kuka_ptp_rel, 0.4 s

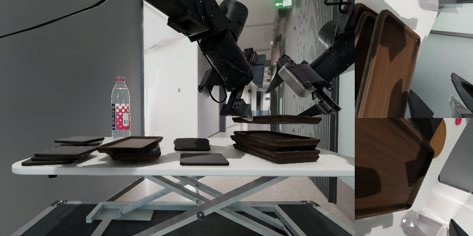R joints -7 115 90 -26 -37 -129, 519 -262 119, 54 54 -64, 45 45 77, 88. L joints -46 142 129 -20 -3 -90, 485 -182 128, 61 -57 -56, 41 -38 83, 88. Camera -34 -10 107, 100 1 -4, 1 -100 0

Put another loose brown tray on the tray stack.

R: PTP_REL {A1 -0.17, A2 1.05, A3 -3.03, A4 4.24, A5 0.29, A6 0.14}
L: PTP_REL {A1 -0.01, A2 0.63, A3 -3.28, A4 3.48, A5 -0.05, A6 0.09}
